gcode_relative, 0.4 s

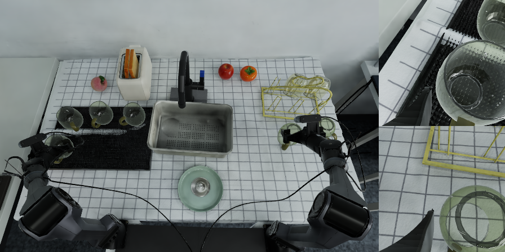R 384 -401 106, 65 7 -76, 10 -99 0, 99. L 295 563 103, 60 29 -75, 46 -89 2, 100. Camera 9 -1 937, 42 3 -91, 3 -100 -2

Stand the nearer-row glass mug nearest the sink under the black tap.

T1 G91 G1 X-8.5 Y8.3 Z49.5 A6.3 B2.3 C-3.8 S99.6
T2 G91 G1 X11.2 Y6.2 Z-15.4 A0.0 B0.0 C-0.3 S99.8
